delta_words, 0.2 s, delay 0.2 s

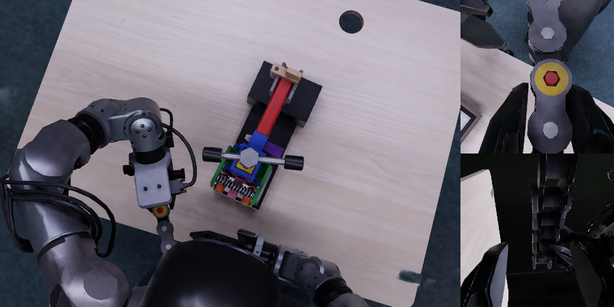R -54 961 26, -95 -2 30, 2 -100 1, 47. L -115 948 74, 8 73 -68, -99 -4 -16, 26. Camera 1082, 0 99 17, 100 0 0

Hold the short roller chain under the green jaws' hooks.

R left 2 down 5 near 6 tipright 1 open 1 L right 8 down 9 away 9 tipaway 1 ccw 1 tipright 1 close 26
